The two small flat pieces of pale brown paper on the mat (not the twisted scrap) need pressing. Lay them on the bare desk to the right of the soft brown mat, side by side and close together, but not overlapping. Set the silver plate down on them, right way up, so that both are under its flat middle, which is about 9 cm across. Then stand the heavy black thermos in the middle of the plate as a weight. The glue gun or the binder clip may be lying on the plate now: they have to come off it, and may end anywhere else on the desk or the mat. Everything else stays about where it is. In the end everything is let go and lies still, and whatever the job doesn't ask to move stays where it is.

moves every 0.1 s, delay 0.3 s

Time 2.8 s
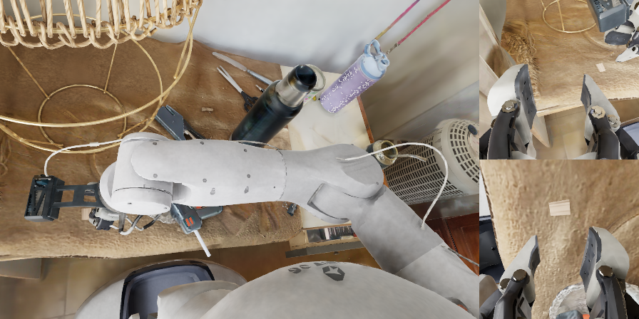C560 R486665279470595499496499600040e584600284 L453635252512528595599497488044e497586139

hold
R497512500
R494523500
R495524499
R496520499
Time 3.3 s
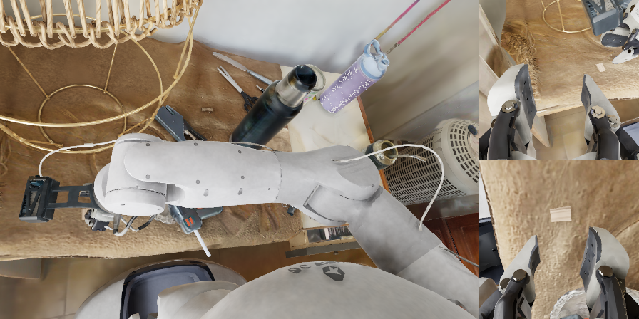C560 R485667279470595500496499600040e582600283 L453635252512528595599497488044e497586139

R497513499
R499509499
R498506500
R499505500
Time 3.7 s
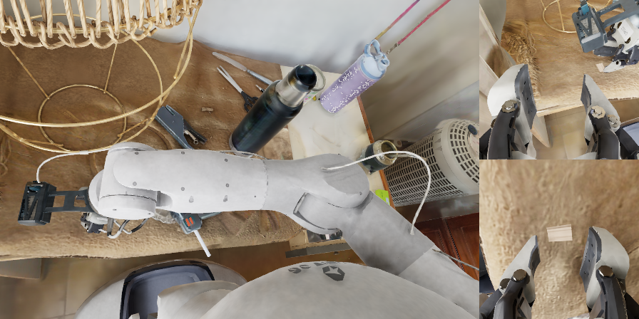C560 R483674279470595499496499600040e580603280 L453635252512528595599497488044e497586139

R500504500500501499469
R502504500500501499469
R503504501500501499482
R503504501500500499489
